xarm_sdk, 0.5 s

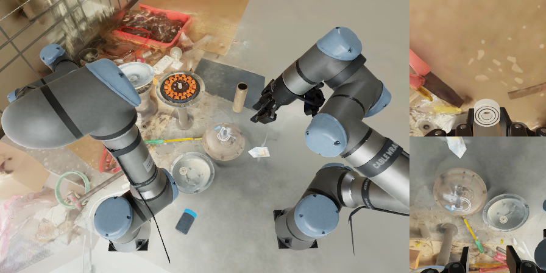R 272 -126 363, 11 39 -91, -97 26 0, 45. L 512 474 111, 10 -19 -98, 85 53 -1, 31. Camera -181 44 973, 52 -2 -85, -1 -100 1
right.set_servo_cartesian([271.6, -126.3, 362.9, -179.8, 23.9, -104.9])
right.set_gripper_position(439)
left.set_servo_cartesian([511.9, 474.3, 111.0, -179.1, 12.2, 122.2])
left.set_gripper_position(303)

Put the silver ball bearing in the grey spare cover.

right.set_servo_cartesian([271.5, -126.1, 363.0, -179.8, 23.9, -104.9])
right.set_gripper_position(438)
left.set_servo_cartesian([369.1, 334.6, 108.8, -179.2, 7.1, 122.2])
left.set_gripper_position(3)
